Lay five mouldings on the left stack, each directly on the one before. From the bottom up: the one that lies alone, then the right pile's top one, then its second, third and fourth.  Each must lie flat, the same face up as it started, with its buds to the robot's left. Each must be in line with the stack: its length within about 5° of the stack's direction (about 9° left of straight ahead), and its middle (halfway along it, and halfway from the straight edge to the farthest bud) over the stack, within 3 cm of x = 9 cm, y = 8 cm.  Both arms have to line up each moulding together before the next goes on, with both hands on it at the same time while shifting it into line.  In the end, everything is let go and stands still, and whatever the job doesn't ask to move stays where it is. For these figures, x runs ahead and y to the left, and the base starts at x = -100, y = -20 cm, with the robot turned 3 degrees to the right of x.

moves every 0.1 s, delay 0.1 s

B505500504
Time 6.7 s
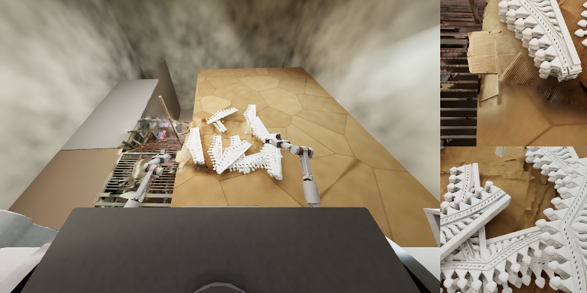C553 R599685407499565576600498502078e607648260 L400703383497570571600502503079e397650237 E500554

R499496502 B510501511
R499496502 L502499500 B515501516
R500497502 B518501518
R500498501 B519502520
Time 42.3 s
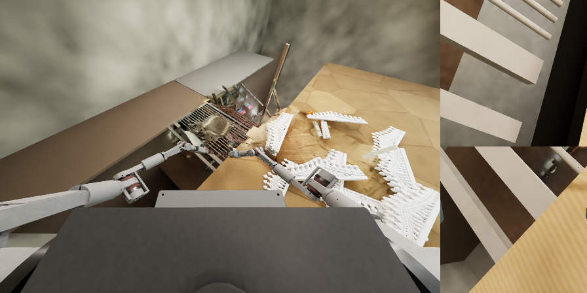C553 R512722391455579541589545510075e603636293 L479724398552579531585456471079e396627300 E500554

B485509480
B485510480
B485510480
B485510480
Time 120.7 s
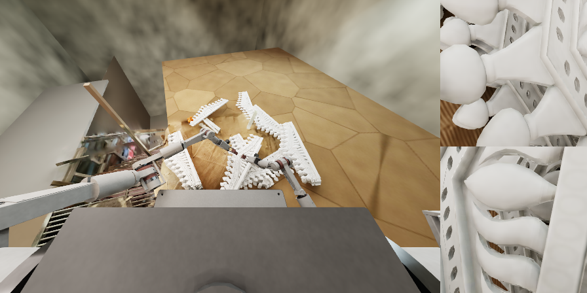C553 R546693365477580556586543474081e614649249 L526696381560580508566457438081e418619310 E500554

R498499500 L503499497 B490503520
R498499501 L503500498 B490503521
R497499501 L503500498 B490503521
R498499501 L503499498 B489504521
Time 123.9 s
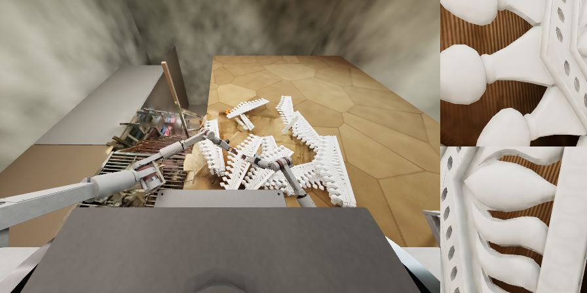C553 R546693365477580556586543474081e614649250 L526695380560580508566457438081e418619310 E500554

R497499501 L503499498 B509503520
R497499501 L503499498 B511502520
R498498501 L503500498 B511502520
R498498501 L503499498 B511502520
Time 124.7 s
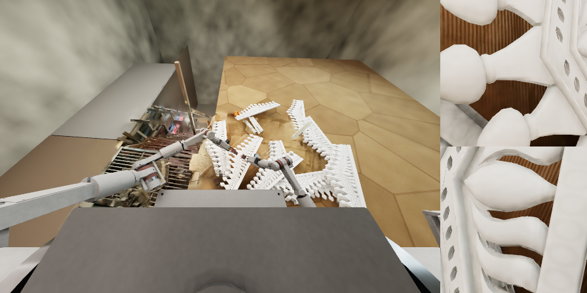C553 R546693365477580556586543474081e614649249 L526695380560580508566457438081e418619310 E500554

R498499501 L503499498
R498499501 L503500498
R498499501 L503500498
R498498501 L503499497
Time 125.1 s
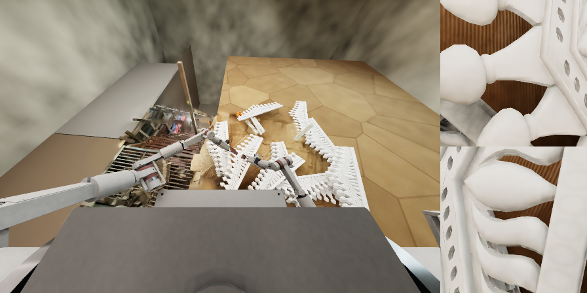C553 R546693365477580556586543474081e614649250 L526696380560580508566457438081e418619310 E500554

R497498501 L503499498
R497499501 L503500498
R498499501 L503499498
R498498501 L503499498
R498498501 L503500497
R496499503500499500500 L501500499
R495499505500498500500 L499499501499498500500
R490499513500495501500 L494500508499495500500
R486499520500493501500 L488501514500493499500
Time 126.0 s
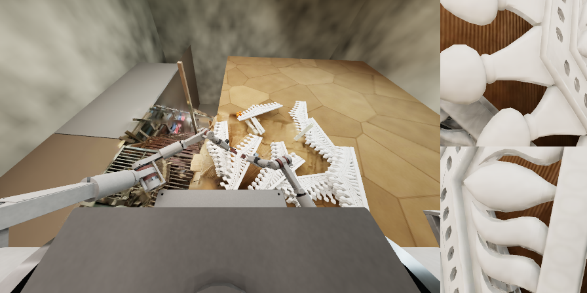C553 R545694368475580554587543476081e613648254 L524696382559580510568457441081e417619310 E500554

R484498526501492500500 L485501517500492499500e493507494
R482499528501491500500 L483501518499491500500e494506495
R482499528501490500500 L483501518499490499500
R481499528501490501500 L483501519500491499500
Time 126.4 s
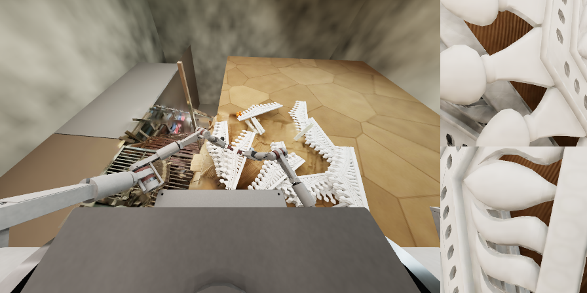C553 R538694379468580551590543489081e612646266 L516696391557580518575457451081e414621309 E500554

R481499528500491501500 L483501519500491500500
R482499528500491500500 L484501519500490500500
R481499528501490500500 L484501519499491499500
R481499528501490501500 L484501519499491499500
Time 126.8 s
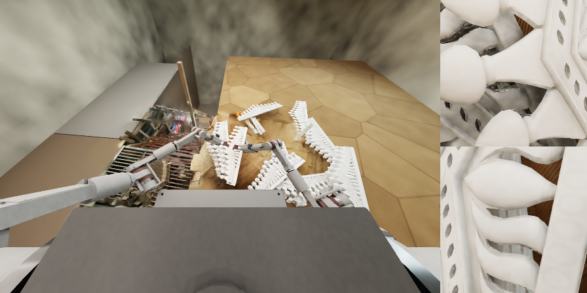C553 R531695390461580545590543502081e608642280 L507697399554580526582457462081e411621308 E500554

R480499529500491501500 L484501520500490500500
R480499528500491500500 L484500519500491499500
R480498528501490500500 L484500519500491499500
R480498528500490500500 L484501520500490500500
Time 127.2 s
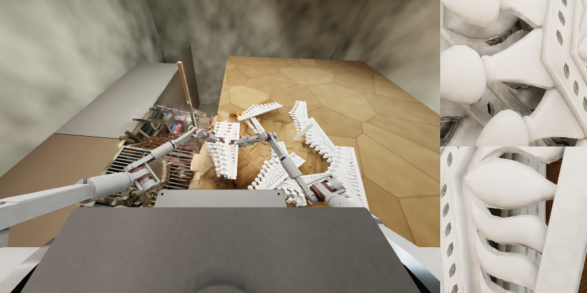C553 R523696402454580539589543515081e602635293 L498697408550580533586457474081e409621308 E500554

R480498526500492501500 L487501518500491499500
R482497524501493501500 L488500516500493499500
R487498515500495500500 L493500510500495500500e498497504
R491498507500497500500 L498499505
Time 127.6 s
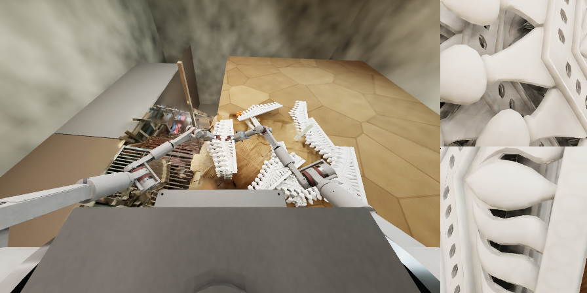C553 R518696412451580534587543525081e595628304 L492699414546580539589457484081e409621308 E500554

R495498503 L501499502
R497499501 L503499500
R497499499 L503499499
R497499499 L504499500
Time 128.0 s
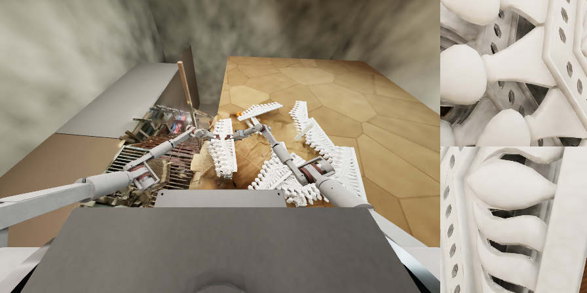C553 R517695412450580534587543525081e593626306 L491699415545580539589457484081e408620309 E500554

R497499500 L504499500
R497499500 L504498499
R498499499 L503498500
R497499499 L503499500
R497499500 L503499500
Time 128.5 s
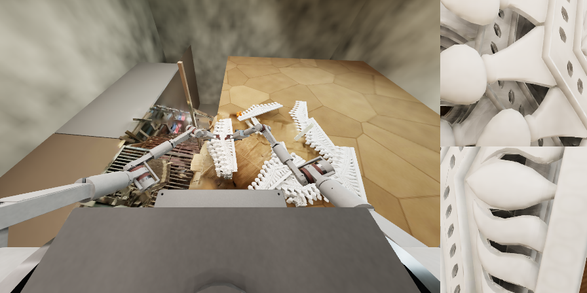C553 R517695412450580534587543526081e593626306 L491699415545580539589457484081e408620309 E500554

R497499500 L504499499
R497500499 L504499499
R498499499 L503498500
R498499499 L503498500
R497499500 L504499500
R497499500 L503499499
R497499499 L503499499
R497499499 L504499500
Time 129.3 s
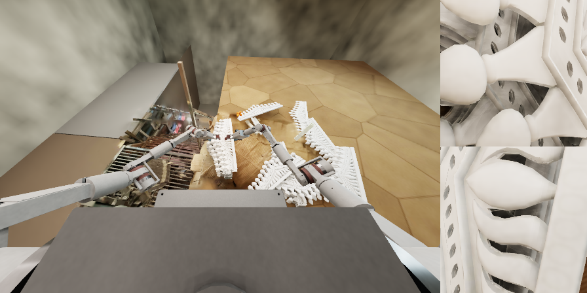C553 R517695412450580534587543526081e593626306 L491699415545580539589457484081e408620309 E500554

R497499500 L504499500
R498499500 L504498500
R498500499 L503498500
R497499499 L503498499
R497501500 L504500500
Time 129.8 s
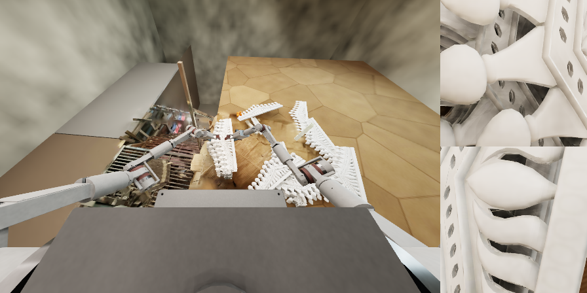C553 R517695412450580534587543526081e593626306 L491699415545580539589457484081e408620309 E500554

R497503501 L503503500
R497505500 L503505500500499499500
R497508500 L503507501
R498508501500499501500 L502508500
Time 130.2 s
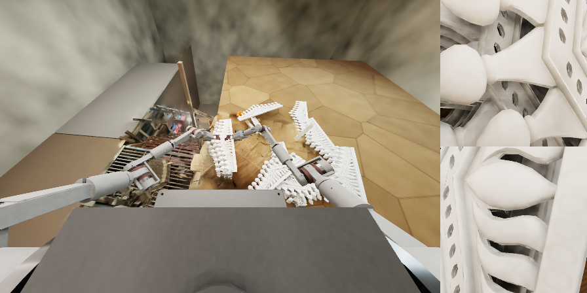C553 R517698413450580534587543525081e592626306 L491701415545580539589457485081e409620309 E500554

R498507501 L501508500
R498505500 L498505500
R497503499 L495503499
R492501499 L492501499
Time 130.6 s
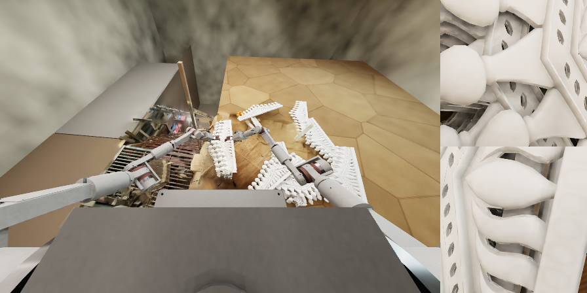C553 R516700413449580533586544526081e591625306 L490703415546580540589456485081e409621309 E500554

R489500499 L490500500
R488500499 L490500500
R488500499 L490500499
R488500499 L490500499
